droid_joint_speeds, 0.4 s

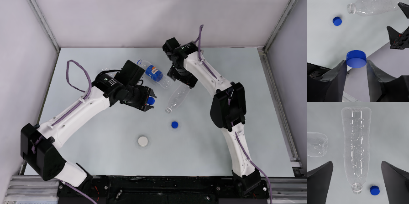R joints 30 134 128 -73 24 60, 441 -99 117, 38 -26 -89, -54 -84 2, 81. L joints -38 86 80 -54 0 -104, 278 45 218, 40 -31 -86, 81 -33 49, 29. Camera -175 16 959, 52 2 -86, 1 -100 -2

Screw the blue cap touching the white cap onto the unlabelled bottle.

[0.00, 0.00, 0.00, 0.00, 0.00, 0.00, 0.12, -0.05, -0.19, -0.03, 0.12, -0.01, 0.04, 1.00]
